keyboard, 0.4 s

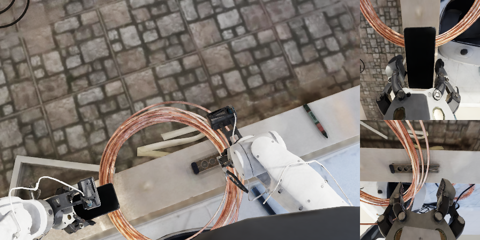R 146 1105 194, -7 98 20, 92 -1 39, 91. L -240 1111 59, 47 86 20, 33 4 -94, 78. Camera 1203, 0 97 25, 100 0 0

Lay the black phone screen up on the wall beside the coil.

R> x1 L> a71 f35 s26 x18
